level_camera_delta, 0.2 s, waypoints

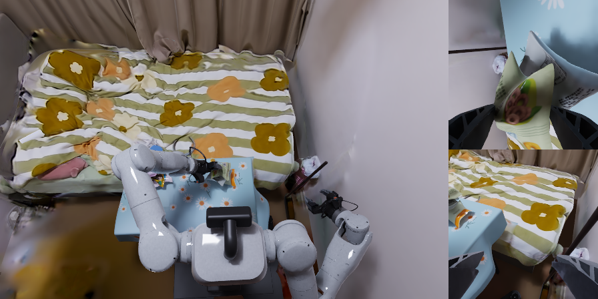R 432 1142 375, -33 58 74, 92 2 39, 79. L -18 1237 546, 69 70 22, -72 69 6, 52. Camera 1383, 2 88 47, 100 -2 0

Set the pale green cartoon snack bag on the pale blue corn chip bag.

L503499501501502498497
